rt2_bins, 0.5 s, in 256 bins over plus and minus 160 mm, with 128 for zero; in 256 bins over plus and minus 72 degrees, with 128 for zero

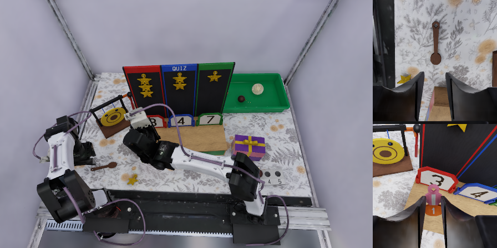R 279 150 242, 91 27 -31, 34 -92 17, 25. L 181 392 114, -4 14 -99, 96 27 -1, 36. Camera -148 -20 999, 51 1 -86, 4 -100 1

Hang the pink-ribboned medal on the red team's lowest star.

0 165 137 128 136 122 119 212 128 128 128 128 128 128 152
